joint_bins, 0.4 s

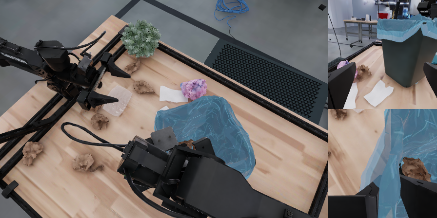R joints 11 115 115 -70 18 41, -26 -2 205, 26 36 -90, 83 -56 1, 17. L joints 14 0 1 0 -4 -3, 65 225 183, 29 -96 -2, -95 -29 5, 80. Camera -110 -60 710, 33 25 -91, 57 -82 -1

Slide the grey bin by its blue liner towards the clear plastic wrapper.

130 141 148 121 129 131 0 128 128 128 128 128 128 255
